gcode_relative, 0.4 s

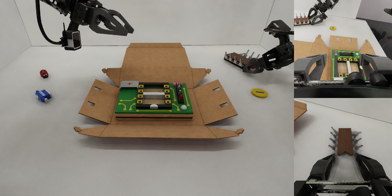R 485 -382 15, 67 33 -67, 43 -90 -1, 67. L 348 63 193, -18 -89 -42, -97 10 20, 67. Camera -110 -3 320, 80 2 -60, 2 -100 -1

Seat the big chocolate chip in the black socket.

T1 G91 G1 X7.7 Y4.0 Z-0.3 A-0.4 B0.4 C-0.2 S66.2
T2 G91 G1 X-0.2 Y-0.2 Z0.0 A0.0 B0.0 C0.0 S67.4
